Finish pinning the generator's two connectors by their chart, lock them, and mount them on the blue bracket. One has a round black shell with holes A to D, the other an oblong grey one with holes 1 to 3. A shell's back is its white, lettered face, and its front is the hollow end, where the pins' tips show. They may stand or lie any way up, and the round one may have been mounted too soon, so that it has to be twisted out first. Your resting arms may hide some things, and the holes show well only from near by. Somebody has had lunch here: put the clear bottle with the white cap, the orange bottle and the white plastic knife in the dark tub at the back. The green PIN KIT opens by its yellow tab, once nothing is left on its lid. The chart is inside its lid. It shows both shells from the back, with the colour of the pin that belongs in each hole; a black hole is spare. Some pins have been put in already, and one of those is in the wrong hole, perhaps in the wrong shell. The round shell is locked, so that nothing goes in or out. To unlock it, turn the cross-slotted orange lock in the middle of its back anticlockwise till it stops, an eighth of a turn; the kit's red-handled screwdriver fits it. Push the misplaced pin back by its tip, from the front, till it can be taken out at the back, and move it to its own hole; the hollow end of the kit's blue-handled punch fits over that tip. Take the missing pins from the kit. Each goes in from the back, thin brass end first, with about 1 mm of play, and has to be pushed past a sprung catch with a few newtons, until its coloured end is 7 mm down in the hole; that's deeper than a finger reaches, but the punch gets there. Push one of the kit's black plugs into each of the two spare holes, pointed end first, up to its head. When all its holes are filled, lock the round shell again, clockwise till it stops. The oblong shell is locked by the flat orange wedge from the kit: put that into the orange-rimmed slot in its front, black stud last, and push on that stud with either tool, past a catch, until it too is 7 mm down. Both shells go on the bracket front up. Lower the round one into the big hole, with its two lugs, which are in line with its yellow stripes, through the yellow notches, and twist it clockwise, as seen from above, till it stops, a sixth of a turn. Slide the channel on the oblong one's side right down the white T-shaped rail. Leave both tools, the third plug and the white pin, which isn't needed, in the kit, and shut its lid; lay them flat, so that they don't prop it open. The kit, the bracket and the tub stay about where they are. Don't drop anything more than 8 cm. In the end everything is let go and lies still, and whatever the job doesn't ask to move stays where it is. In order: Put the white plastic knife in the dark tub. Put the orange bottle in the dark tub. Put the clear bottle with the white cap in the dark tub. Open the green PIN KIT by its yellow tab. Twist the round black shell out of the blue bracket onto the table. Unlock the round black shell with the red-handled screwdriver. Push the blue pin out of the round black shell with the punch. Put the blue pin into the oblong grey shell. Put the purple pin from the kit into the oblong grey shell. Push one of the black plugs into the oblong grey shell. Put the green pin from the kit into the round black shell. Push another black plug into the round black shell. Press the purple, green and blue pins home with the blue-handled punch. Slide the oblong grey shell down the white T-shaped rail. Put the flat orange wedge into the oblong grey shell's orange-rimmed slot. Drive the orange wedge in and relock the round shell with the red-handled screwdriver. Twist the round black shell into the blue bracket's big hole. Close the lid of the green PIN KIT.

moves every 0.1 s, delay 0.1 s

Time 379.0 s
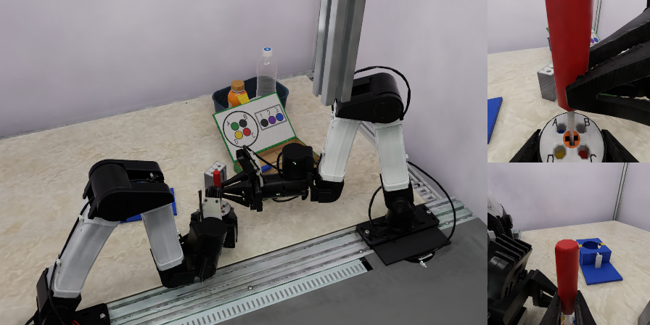C541 R486701457401505490490501600015 L488717459513513598599498487056

R502501496503480500490
R503501496503480501490
R503501496502479501490
R503501496502479501490
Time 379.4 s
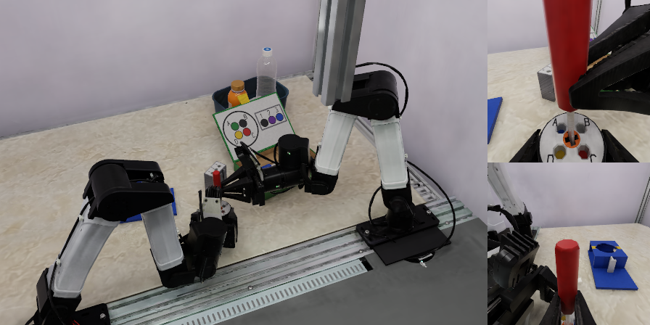C541 R486701457404505472472500596015 L488717459513513598599498487056

R503501496502479501490
R503502496502479501490
R503502496503479501490
R503502496503479500490
